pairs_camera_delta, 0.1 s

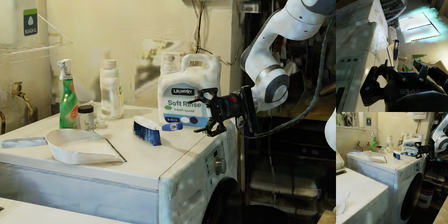R 71 17 1331, -89 24 -40, -23 -97 -9, 87. Camera 444, 0 -97 -25

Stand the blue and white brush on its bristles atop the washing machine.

done
